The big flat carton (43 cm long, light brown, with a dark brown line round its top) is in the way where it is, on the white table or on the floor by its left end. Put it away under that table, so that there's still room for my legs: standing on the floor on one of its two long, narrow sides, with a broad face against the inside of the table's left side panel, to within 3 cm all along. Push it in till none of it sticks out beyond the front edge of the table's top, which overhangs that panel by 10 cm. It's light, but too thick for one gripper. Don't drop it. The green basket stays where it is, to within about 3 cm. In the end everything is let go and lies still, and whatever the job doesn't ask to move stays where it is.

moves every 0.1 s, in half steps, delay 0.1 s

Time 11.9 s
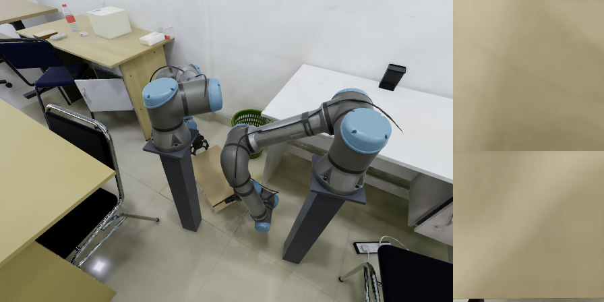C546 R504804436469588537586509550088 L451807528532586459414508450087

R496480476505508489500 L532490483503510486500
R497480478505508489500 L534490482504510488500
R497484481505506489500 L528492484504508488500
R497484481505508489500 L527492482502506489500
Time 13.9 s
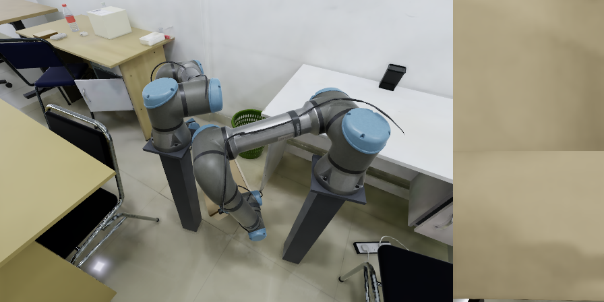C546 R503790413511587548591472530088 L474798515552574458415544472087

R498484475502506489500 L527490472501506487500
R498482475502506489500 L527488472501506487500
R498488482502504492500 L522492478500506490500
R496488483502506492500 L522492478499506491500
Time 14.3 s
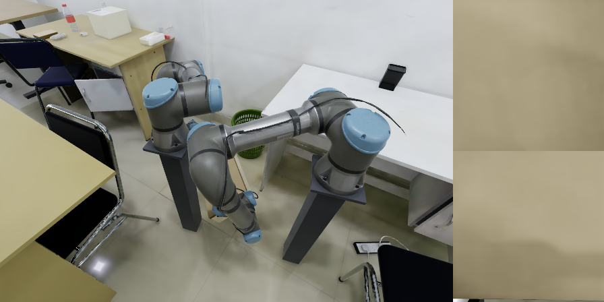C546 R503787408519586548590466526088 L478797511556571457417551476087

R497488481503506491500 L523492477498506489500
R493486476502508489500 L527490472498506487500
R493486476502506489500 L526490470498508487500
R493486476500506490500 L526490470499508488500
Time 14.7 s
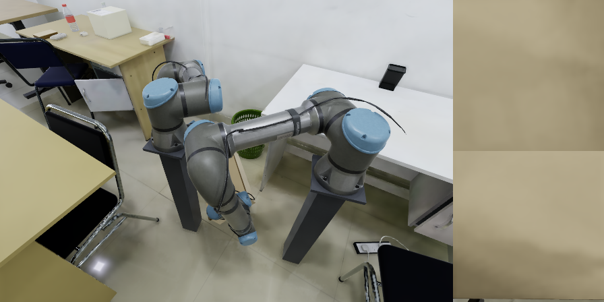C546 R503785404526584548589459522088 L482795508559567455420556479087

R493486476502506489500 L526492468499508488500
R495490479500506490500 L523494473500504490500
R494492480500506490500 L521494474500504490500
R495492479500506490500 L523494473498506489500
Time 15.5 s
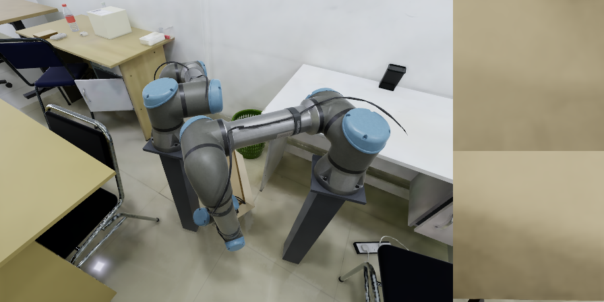C546 R501781395541579546583447515088 L490792501564559450427567486087

R494492480502506492500 L521494471499506491500
R495496482502506492500 L523494470498506489500
R497496481500506490500 L523494470498506489500
R495498479501506487500 L526496468499506488500
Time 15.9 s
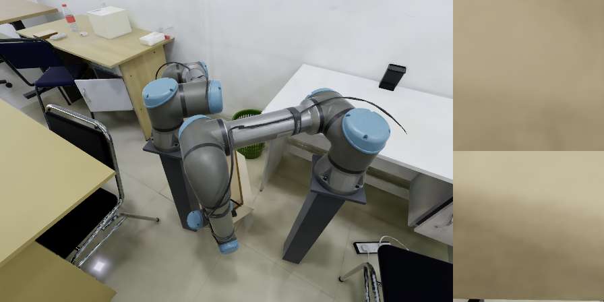C546 R500780391548576544581442512088 L494791497566555448431572489087

R497498478501506487500 L525496469499508488500
R495498479502506489500 L526496468499508488500
R500500478502506489500 L525496469499508488500
R500500483502506489500 L523496473499506488500
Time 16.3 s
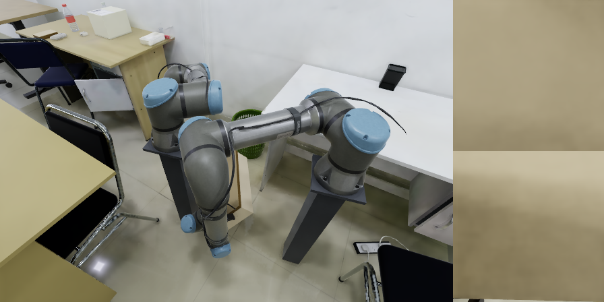C546 R499779387555572543576436509088 L499790492567551446436577493087

R502504482502504489500 L521498471499506488500
R503504483502504489500 L523498473500504490500
R505506482502504489500 L525498469500506490500
R505506482502506489500 L525498469499506491500
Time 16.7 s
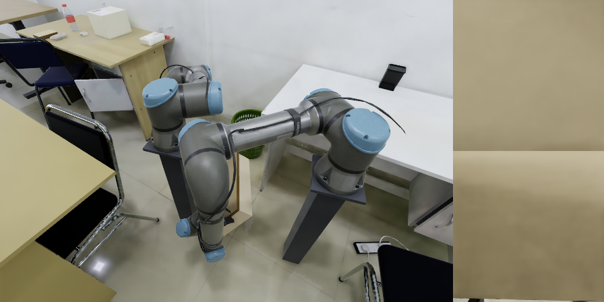C546 R498780383561568541572431506088 L503790489569547444441581495087

R504508481502506489500 L525500469498506489500
R504508481502506489500 L525500469498506489500
R504506481502506489500 L525498469499506488500
R505504487502504492500 L519498475499504491500
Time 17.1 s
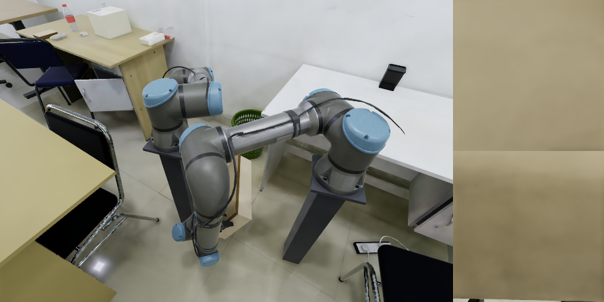C546 R498781378567563539568426503088 L507790484569542442446584497087

R507506488502504492500 L518500476500504493500
R508508487502502492500 L518500473500504493500
R509510482503504491500 L523500470499506491500
R509508482503504491500 L525500469499504491500
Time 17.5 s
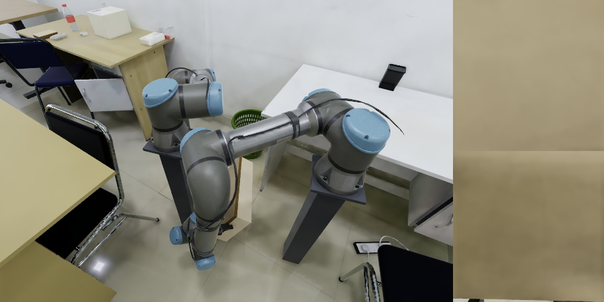C546 R499782375571559538564423501088 L510790481570539440451587500087

R509508482502504492500 L525500469499506491500
R510508483500504490500 L523500470499504491500
R510508483500504490500 L522500468499506491500
R510508486502504492500 L520500472500504493500
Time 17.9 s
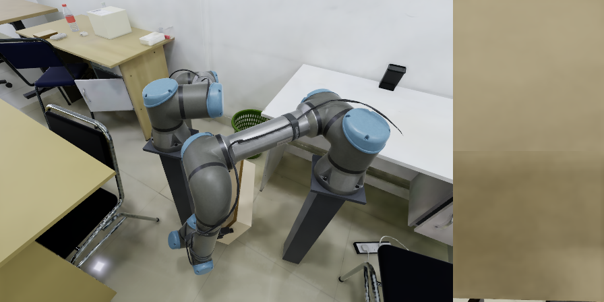C546 R499783371575555536560420499088 L515790476570535438456590501087

R512506485503502493500 L520500472498504494500
R513506484503502493500 L521500471498504494500
R513506484502504492500 L524500467498504494500
R513506484502504492500 L523500470500504493500
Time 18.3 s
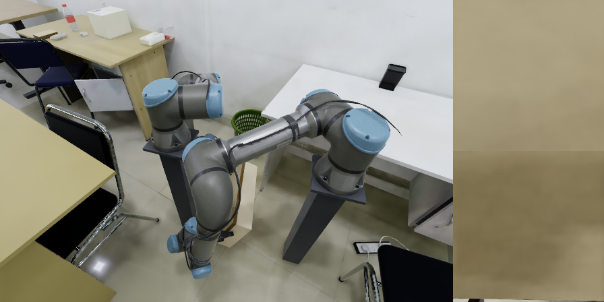C546 R501784367578552535556418497088 L519790472570533437460591502087

R515506483502504492500 L523500470498504494500
R515506483502502492500 L522500468498504494500
R515506483500502493500 L522500468498504494500
R513506487500502493500 L520500472498504494500
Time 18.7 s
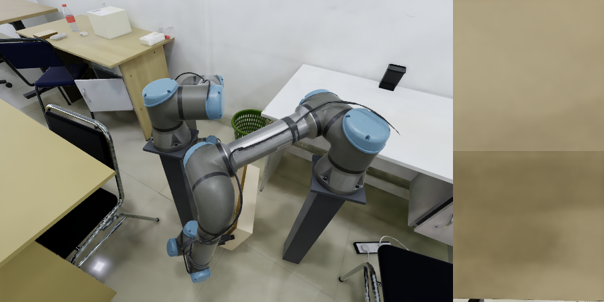C546 R502785364581548533553415495088 L523790468570530435463593503087

R514504485500502493500 L520498472498504494500
R516504484501502494500 L520498472498504494500
R518504483501502494500 L522498468498504494500
R515504483501504494500 L522500468498504494500
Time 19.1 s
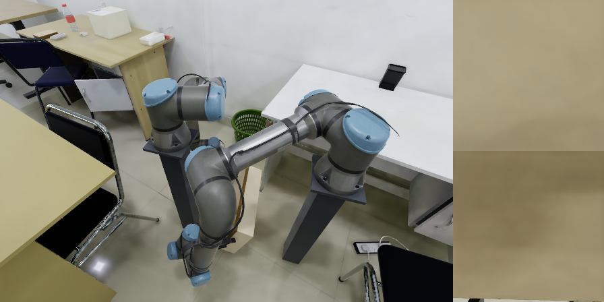C546 R504786360583546531550413495088 L527790464570527434467594504087

R516504484502504492500 L522498468498502494500
R518502483502502492500 L520498469498502494500
R518504483502502492500 L523498470498504494500
R517502486 L519500470
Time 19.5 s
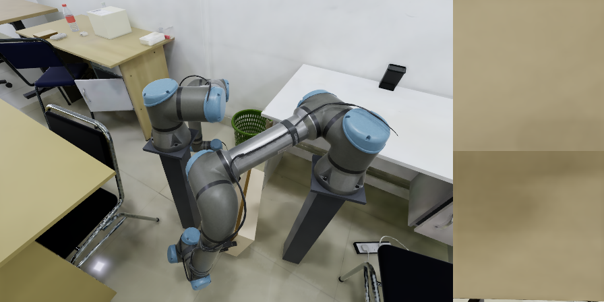C546 R506786356586542530546411494088 L531790460570524433471596504087

R517504486501502494500 L520500472498504497500
R517502486501502494500 L518498473
R517502482500502493500 L522498468497504495500
R518502483501502494500 L520498469498502494500
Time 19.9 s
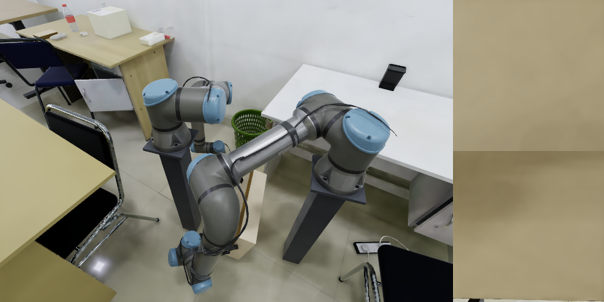C546 R508787353587540528543410493088 L535789456569522431473596505087

R518504483501502494500 L522500468498504494500
R518504483501502494500 L520498469
R518502483500502493500 L522498468499504496500
R517502486501502494500 L518498473
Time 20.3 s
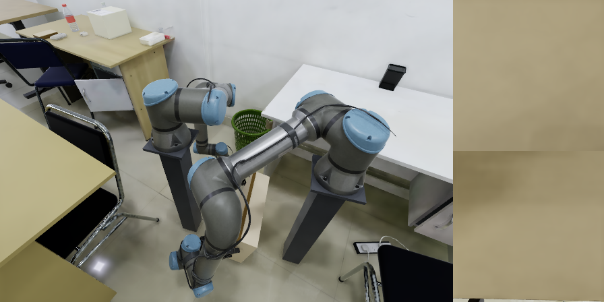C546 R510787349589537527541409493088 L539789451568520430476597505087

R518502488501502494500 L518500473498504494500
R519504485501502494500 L517500472
R520504484498502494500 L520500469497504495500
R519504485498502494500 L520500469
